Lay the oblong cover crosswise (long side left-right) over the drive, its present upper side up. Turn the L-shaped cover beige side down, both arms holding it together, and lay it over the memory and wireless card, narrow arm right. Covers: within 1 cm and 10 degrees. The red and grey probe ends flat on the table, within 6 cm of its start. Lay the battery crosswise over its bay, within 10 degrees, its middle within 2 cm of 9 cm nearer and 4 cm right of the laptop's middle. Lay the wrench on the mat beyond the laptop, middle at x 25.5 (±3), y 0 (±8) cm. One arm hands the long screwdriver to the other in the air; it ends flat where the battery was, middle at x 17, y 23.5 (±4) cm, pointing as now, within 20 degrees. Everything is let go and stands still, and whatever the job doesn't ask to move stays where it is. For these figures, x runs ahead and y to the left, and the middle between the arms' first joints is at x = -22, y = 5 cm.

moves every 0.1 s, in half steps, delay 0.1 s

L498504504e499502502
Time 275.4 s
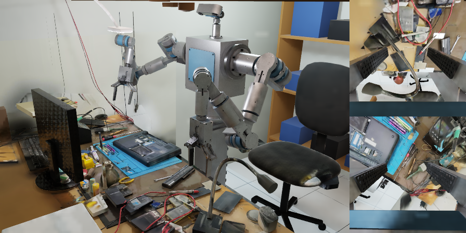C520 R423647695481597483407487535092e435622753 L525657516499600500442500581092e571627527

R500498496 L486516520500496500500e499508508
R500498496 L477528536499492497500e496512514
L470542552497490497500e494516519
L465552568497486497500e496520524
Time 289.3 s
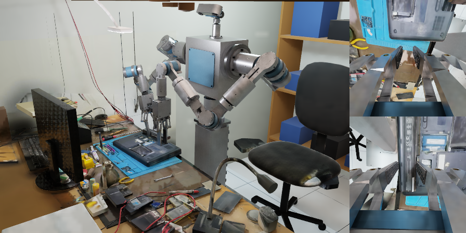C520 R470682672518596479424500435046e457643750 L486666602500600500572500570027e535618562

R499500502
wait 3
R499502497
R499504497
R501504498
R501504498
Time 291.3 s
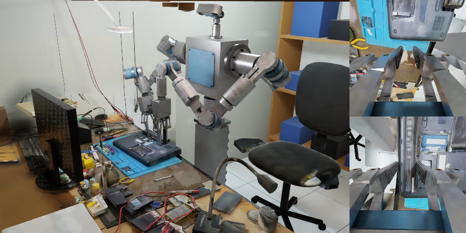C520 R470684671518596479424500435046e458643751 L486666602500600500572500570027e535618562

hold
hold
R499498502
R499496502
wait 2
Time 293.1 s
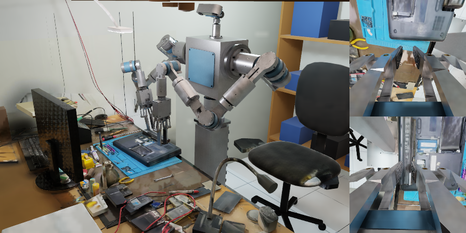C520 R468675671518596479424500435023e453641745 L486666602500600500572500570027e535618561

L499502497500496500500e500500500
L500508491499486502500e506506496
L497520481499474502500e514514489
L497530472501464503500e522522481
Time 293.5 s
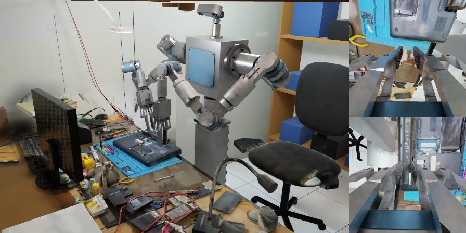C520 R468675671518596479424500435023e453641745 L486667600500600499566501575027e537619560

L499536464500454504500e529528476
L499540458499446506500e534530474
L502544452499442506500e539532472
L503546449500440504500e542532471
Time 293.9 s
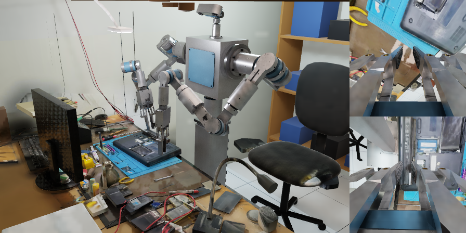C520 R468675671518596479424500435023e453641745 L486675592496600499534503594027e543625555

L506546448501440507500e545532472
L509544447501440507500e548532471
L511542446499444506500e545526474
L512536450499448506500e544522476
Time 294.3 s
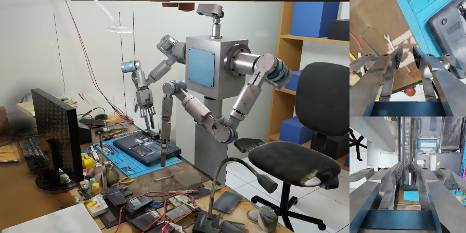C520 R468675671518596479424500435023e453641745 L487685581491600496487503599027e552631550

L511530457499454506500e538520480
L510524463499464506500e533516484
L510518474500474504500e525512487
L505512485501486503500e514506493
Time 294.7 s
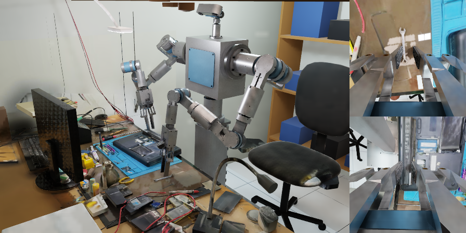C520 R468675671518596479424500435023e453641745 L490690572488599493456501590027e560635546

L501504494e505502498
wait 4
L501502498
L503504499
L503504499e504516526
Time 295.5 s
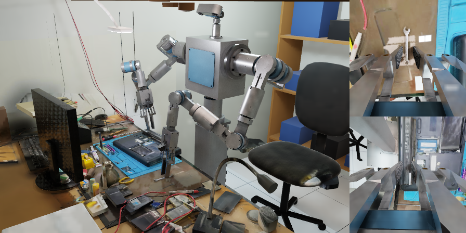C520 R468675671518596479424500435023e453641745 L490692571488599492453501588027e562636545

L503506499e505520533
L503506503
L502504501
L503504499
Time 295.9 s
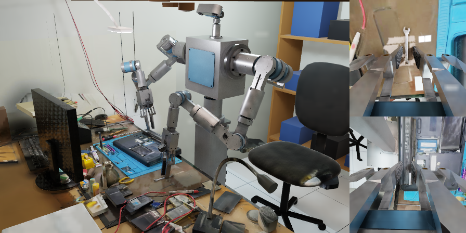C520 R468675671518596479424500435023e453641745 L490693571487599493452500588027e563639549

L503504499499500497500e502512525
L501504498e501514531
L501504503
L502504501
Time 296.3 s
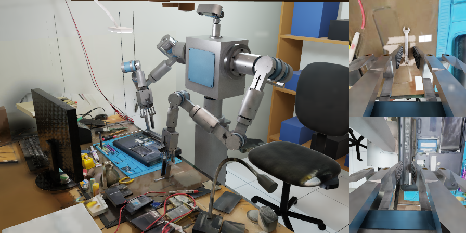C520 R468675671518596479424500435023e453641745 L490693571488599492453501588027e563640552

L500506500
L500506500
L500504500e506508516
L500500500
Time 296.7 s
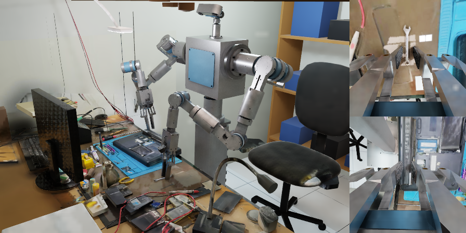C520 R468675671518596479424500435023e453641745 L490694571488599492453501588027e564641553

L500500500
L501500498
L502498501
hold
L500500500500500500485
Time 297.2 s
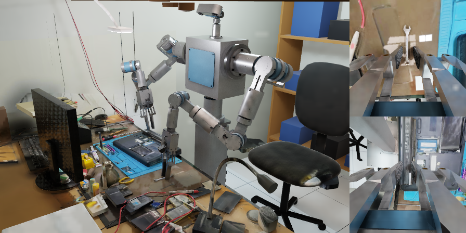C520 R468675671518596479424500435023e453641745 L490694571488599492453501588027e564642554

L501502498500500500485
L501502498500500500485
L500500500500500500494
hold
